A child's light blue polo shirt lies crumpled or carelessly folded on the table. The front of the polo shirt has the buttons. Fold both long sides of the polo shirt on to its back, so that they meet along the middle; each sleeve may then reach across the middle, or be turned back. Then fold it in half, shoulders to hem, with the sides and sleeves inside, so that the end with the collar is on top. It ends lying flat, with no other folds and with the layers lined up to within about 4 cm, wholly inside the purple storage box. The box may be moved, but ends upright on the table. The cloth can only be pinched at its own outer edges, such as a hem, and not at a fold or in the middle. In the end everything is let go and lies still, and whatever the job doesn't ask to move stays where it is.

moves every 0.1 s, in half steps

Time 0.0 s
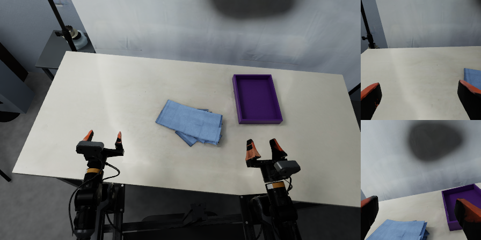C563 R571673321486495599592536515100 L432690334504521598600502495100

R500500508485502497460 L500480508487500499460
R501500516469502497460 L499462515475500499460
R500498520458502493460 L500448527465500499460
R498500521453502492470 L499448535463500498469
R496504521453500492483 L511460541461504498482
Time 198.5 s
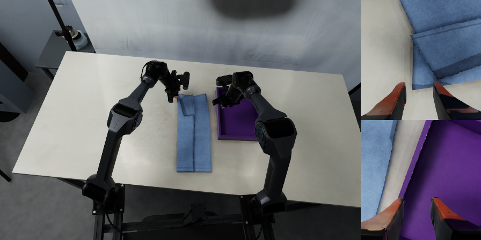C563 R555719381495599510597503524036 L501730406535593510489514402035

R480508547503562512500 L495492497
R477508546503562512500 L495494495
R477508544503562512500 L493496497
R477508544503562514500 L494498499
R478510542503562514500 L496498499
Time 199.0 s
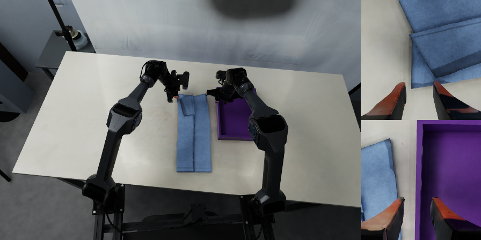C563 R550721388493599513599508490036 L500730405535593509489513402035

R478510542501564514500
R478510542501564514500
R478510540501562514500
R478510538501562516500
R478512538500562516500
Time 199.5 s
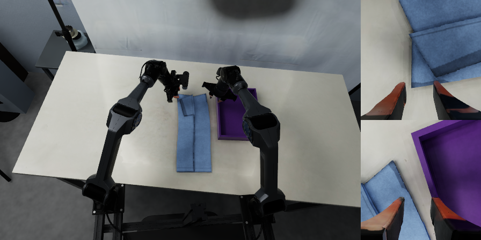C563 R545723393492598515591514460036 L500730405535593509489513402035

R478512538500562516500
R477512536500562516500
R479512533500562516500
R479512533500562516500
R478512531498560517500
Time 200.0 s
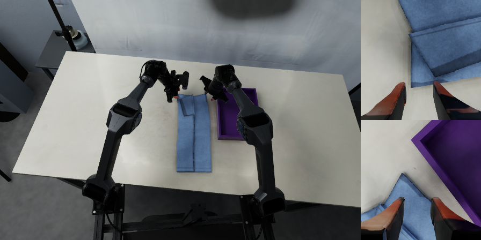C563 R539726399489598518570520432036 L500730405535593508489513401035

R487508525499546515500
R488508521499542513500
R488508521501540512500
R489508523501540512500
R494506518500532510500
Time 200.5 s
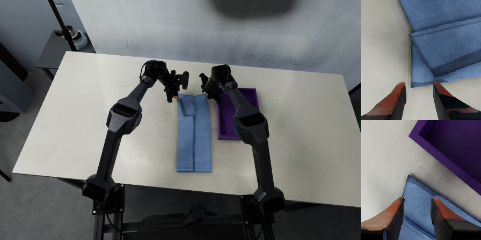C563 R535728402488597520550523416036 L500730405535593509489513401035

R496504517500532510500
R494504520500532510500
R492506520498536511500
R490508519499536513500
R495506515498528511500
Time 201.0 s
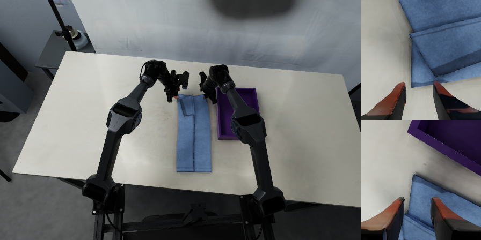C563 R532728404487597521538525411036 L500730405535593509489513401035

R501504512499520506500
R505500511501516504500
R506498511501514504500
R506500511501514504500
R508500510501512504500
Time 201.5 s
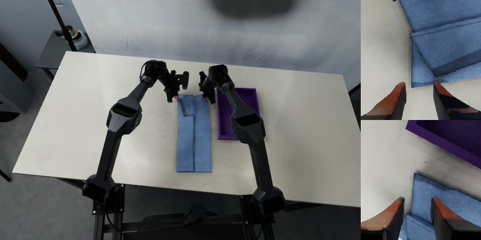C563 R531729404486597521533525409036 L500730405535593509489513402035

R506500507501510504500
R505500505500506502500
R505500503
R505500503
R505500503
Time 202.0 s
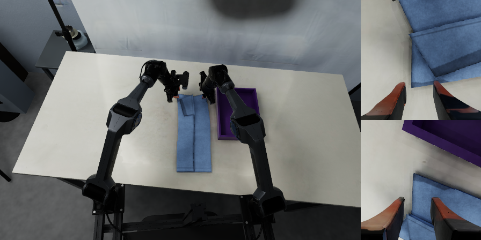C563 R531729404486597521529525408036 L500730405535593509489513402035

R505500503
R503500503
hold
hold
hold
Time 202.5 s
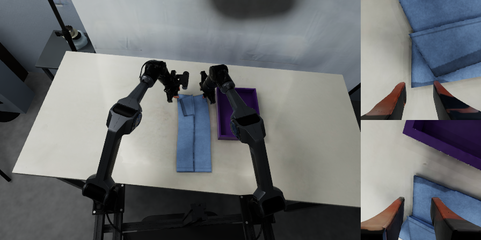C563 R532729405486597522529525408036 L500730405535593509489513402035

hold
R494510510504502501488 L503508512497504488488
R489518517507502503488 L504516520497506478488
R486522519509504502494 L503520524497506476494
R487522515507502503500 L497530515495504485500
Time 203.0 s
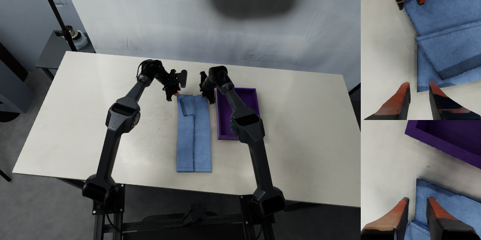C563 R531732407486596524527527408025 L501731408544589507488514402025

R488520509 L498530509496502493500
R490518502 L498528502
R491520498 L500524500
R491522498 L498526502
R491520498 L498530500
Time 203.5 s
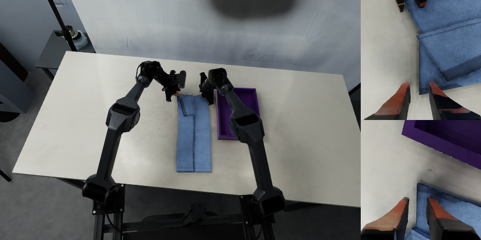C563 R531734408485595526526529408025 L501734409547588507487514402025

R491518498 L498530498
R491514496 L495526497
R492514493 L496520499
R492514492 L496516499
R492514490 L496516499
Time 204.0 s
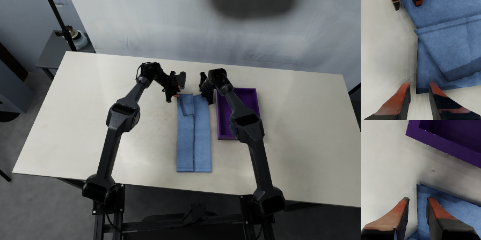C563 R531735409485595527526530408025 L501735409547588507487514402025

R492514492 L496516499
R494514491 L498512498
R496514493 L500510498
R496512493 L501508496
R498512492 L501508496
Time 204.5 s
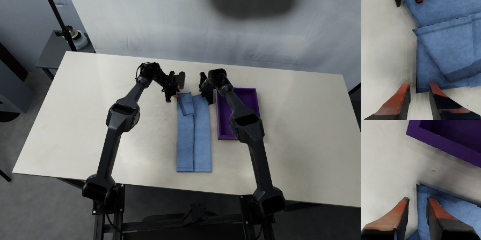C563 R531735409485595528526531409025 L500736409547588507488514402025

R498510492 L501508496
R499510494 L499506496
R501510496 L499506496
R501508496 L499506496
R503508497 L499506496
R503508497 L498506498
R503508497 L498504498
R503506497 L498504498
R502506500 L500504498
R504506499 L500504498
R502506500 L500504498
R502504500 L500504498
L498504498
hold
R500504500
R500504498
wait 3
R502504500
R502508500 L500506498
R502512500 L500510498
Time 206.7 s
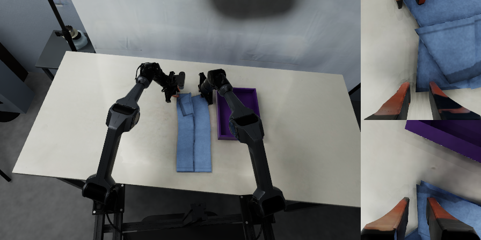C563 R530735408485595527527531409025 L500736409547588506488514402025

R500512500 L500510498
R500512498 L500510500
R502512498 L500510498
R502512498 L500508498
R502512498 L500508498
R502512498 L500508498
R502512498 L500508498
R502512498 L500508498
R502512498 L500508498
R502512498 L500508498
R502512498 L500508498
R501512496 L499508496
R502512498 L499508496
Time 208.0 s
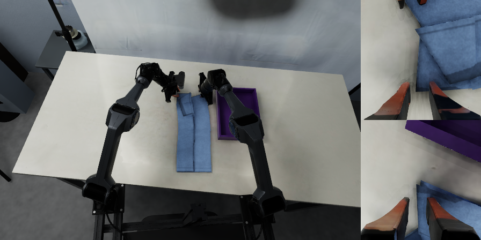C563 R530735408484595527527531409025 L500736410547588507489514402025

R502498498 L499496496
R502482498 L499482496
R502484498 L499484496
R500486498 L500486498
R500486500 L500484502
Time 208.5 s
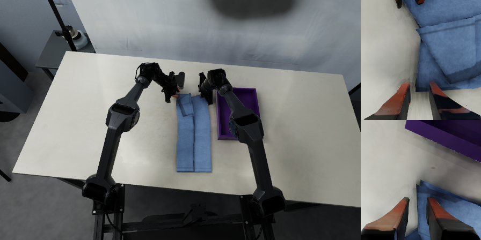C563 R530735408485595527527530408025 L500736409547588506488513402025

R500486500 L501484504
R500486500 L501484504
R500486500 L501484504
R500486500 L501486504
R500486502 L503486505
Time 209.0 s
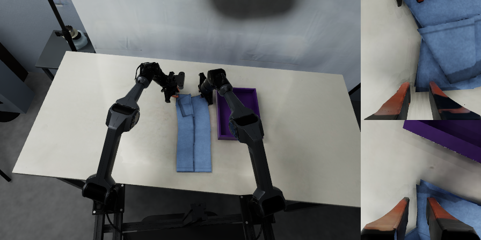C563 R530735408485595526527529408025 L500736409546588505488512402025

R498488502 L503486505
R499488504 L505488505
R499488504 L505488503
R499488504 L503490503
R499490504 L503490503
R499490504 L503490503
R499490504 L502492502
R499492504 L502492502
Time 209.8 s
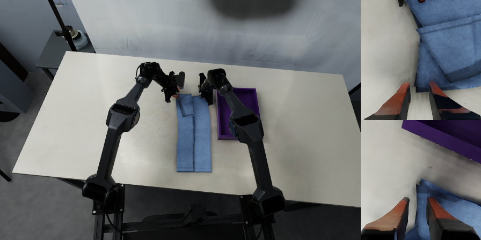C563 R530735407485596526527529408025 L500736409546589506488513402025

R499492504 L500492502
R499492504 L500494500
R499494504 L500494500
R498494502 L500496500
R498494502
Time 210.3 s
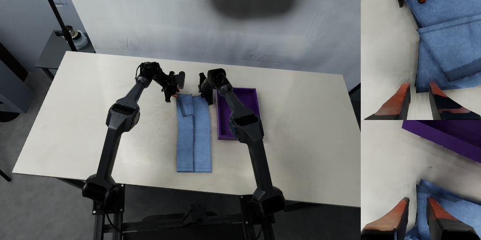C563 R530735408485595526527529408025 L500736409546589506488513402025

R498494502
R500496502
R500496502
R500496502
R500496502
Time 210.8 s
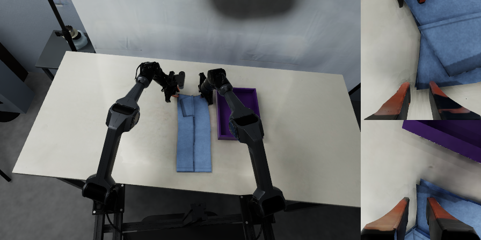C563 R530735408485595526527529408025 L500736409546589506488513402025

hold
hold
hold
hold
R498498500500500500476 L500498500500500498476
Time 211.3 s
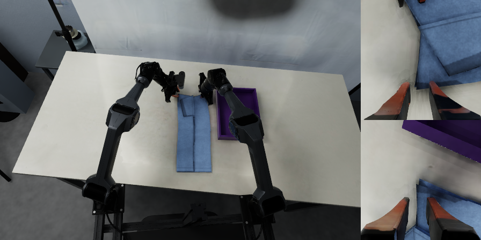C563 R530735407485596525527529408019 L500736409546589506488513402018

R498498500500500500476 L500500500500500498476
R500498502500500500489 L500498500500500498489
R500500502500500500489 L500500502502500500489
R500500502500500500489 L500500502502500500489
hold
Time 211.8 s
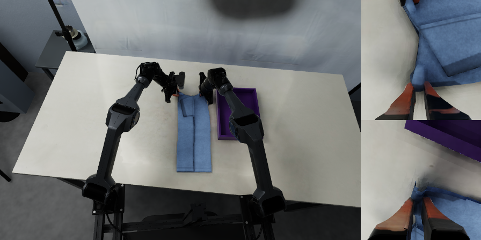C563 R530734408485595526527529408012 L500736408547588505487512402011

R500504500 L501500504
R500506498 L501500504
R500506498
R500506500
R500506500
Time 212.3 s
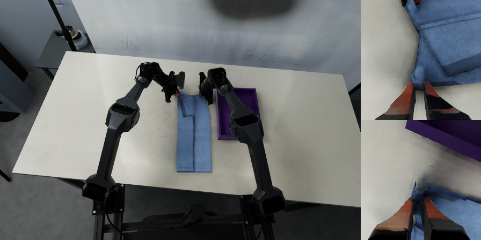C563 R530734408485595526527529408012 L500736409547588506488513402011

hold
hold
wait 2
R503478493507514496490 L503476495510496500490
R505458485512530491490 L507450492524492499490
R504432481521538491490 L502428483537490500490
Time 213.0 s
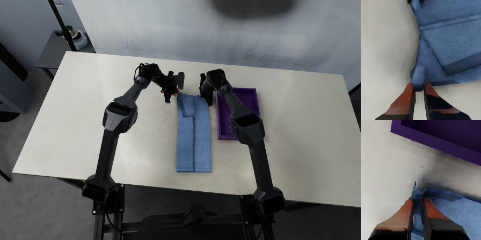C563 R531732405491596528519529406012 L499732407546588513491519402011

R498410482527538494490 L501414477543490501490
R500384484529528500490 L503392475545492498490
R504366483526520507490 L504376479544494496490
R506352482526512509490 L506362480546496496490
R511350483525510511490 L506358480546496496490
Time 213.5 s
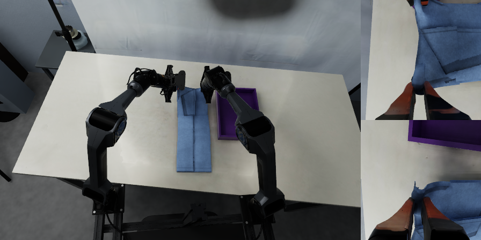C563 R531712400497591542504542409012 L500711402546580538495545411011

R510352481524508509490 L506360480544498496490
R510354479522508507490 L504362481542498497490
R514354479526506505490 L509362484536498498490
R516354480527502502490 L514360489531498499490
R517350484531500499490 L516358490526498498490
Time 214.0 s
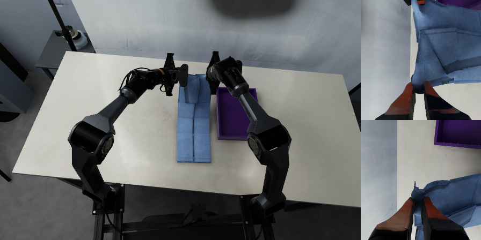C563 R534680397495582558497558418012 L502679398548564560496569428011

R517348486531500499490 L517354492524498499490
R517346486533500499490 L516354490524498499490
R517346486533500499490 L516354488524498499490
R520348481534500497490 L519358484525500501490
R523350474534500497490 L520358479525500501490
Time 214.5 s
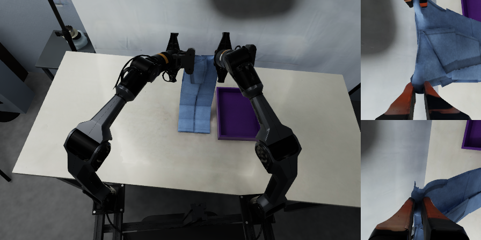C563 R537651395496568573496573432012 L506650396548553570496581442011

R531354463536498496490 L528362467527498500490
R539358455536498498490 L534366458528498498490
R542358450538498498490 L537366453528498498490
R542362450540498497490 L537366453530498497490
R546370449538498496490 L540376450528496498490
